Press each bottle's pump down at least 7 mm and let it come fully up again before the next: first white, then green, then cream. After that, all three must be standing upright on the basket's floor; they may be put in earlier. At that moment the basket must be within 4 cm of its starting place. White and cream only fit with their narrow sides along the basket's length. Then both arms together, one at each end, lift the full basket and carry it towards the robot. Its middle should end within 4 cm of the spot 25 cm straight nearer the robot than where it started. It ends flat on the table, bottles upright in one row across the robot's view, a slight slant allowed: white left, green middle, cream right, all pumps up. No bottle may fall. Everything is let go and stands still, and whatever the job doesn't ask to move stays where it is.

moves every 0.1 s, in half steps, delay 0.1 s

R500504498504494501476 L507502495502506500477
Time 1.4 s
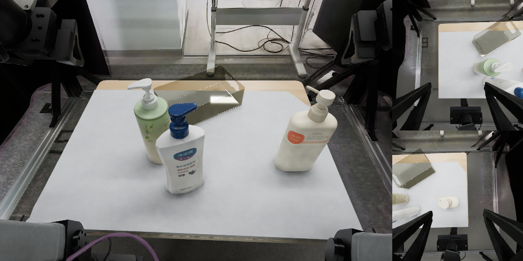C549 R569559335500588548600501498090 L432558342503588547600500493090

R499508496508490499476 L511506492504514501477
R495518491520474501488 L527512482508530499488
R494518489534462501500 L543510474515546496500
R492520489546448503500 L555510474519562495500
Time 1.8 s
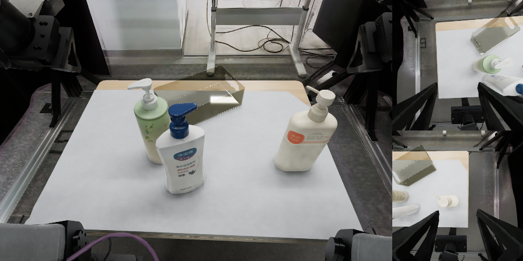C549 R570563333497587549600502503066 L434560340506588546599500486068

R485516495556436507500 L564510480524572492500
R479516503559430510500 L566514492524578490500
R473514504561424512500 L569516501524582488500
R469508503559428513500 L569514513525586486500
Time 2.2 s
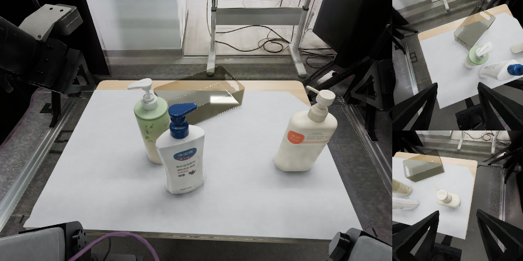C549 R571570329480576562597506524066 L442564336524585547590499456068

R467502501557432513500 L570514521525586484500
R467498501548442514500 L566514531523584481500
R466498495540452515500 L563516536520580479500
R469492493530466513500 L555510535520572479500
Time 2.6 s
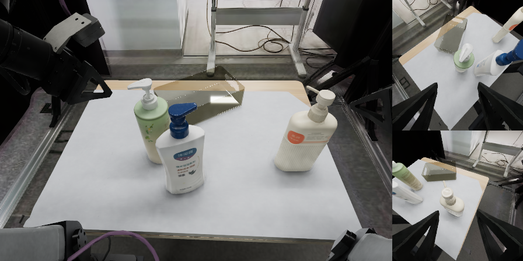C549 R571574329458560568586503550066 L451569340547579539566497425068

R473490492522476512500 L550502532517562480500
R477488494517484511500 L541486525519548483500
R481490495510490512500 L536478514517538484500
R483492495506494513500 L528478502510524487500
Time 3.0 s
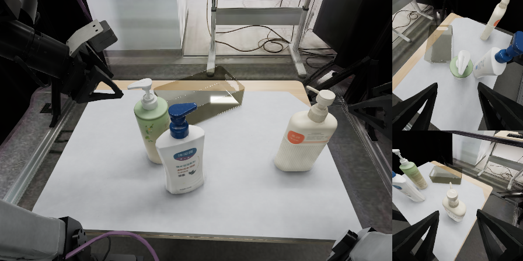C549 R569574329450553569580497560066 L456573346561574528544498410068

R485492495504498513500 L523480496506516489500
R486494496502498512500 L519482493502510490500
R490496496500500510500 L517484493500508490500
R492496497501500508500 L515484492500506490500
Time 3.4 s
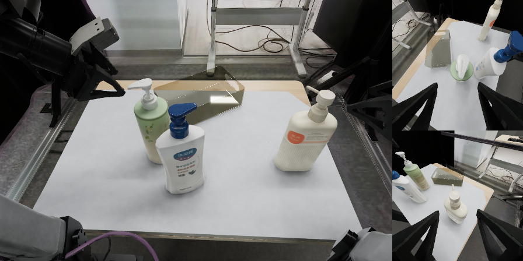C549 R568574328447550569579498562066 L457572347563573527538501407068

R496498497 L515486492500506490500
L513488494499504492500
L509492495499502494500
L504496499
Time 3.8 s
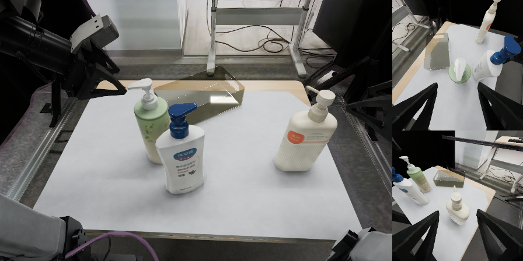C549 R567573328446548569579500562066 L459570346566571526536501407068

hold
hold
hold
hold
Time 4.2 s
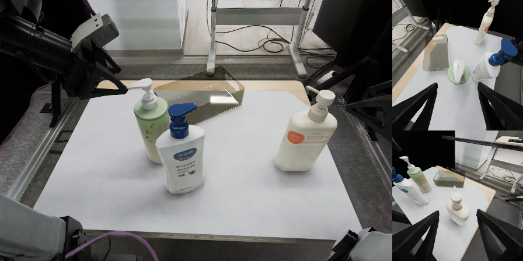C549 R567573328446548569579501562066 L459570346567570525535499406068

R497512504
R495522507
R487544516
R482554525
R477554533503500494500
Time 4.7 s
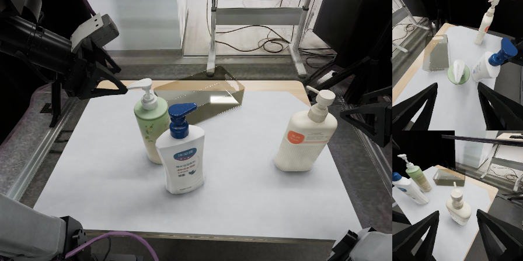C549 R566579328444548568579504562066 L459570346567570525535499406068

R483548540504502490500
R491536545506504489500
R494528548506506489500
R496520548506508489500
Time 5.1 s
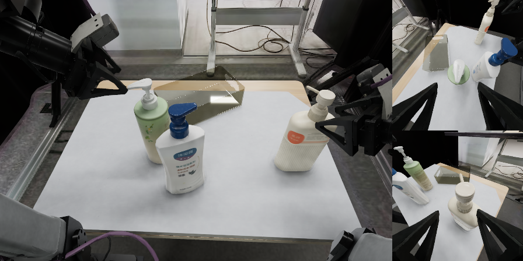C549 R559588331442548566577506564066 L459570346567570525535499406068

R496514548506508489500
R499506544506508489500
R502502539506508491500
R508502528503508492488
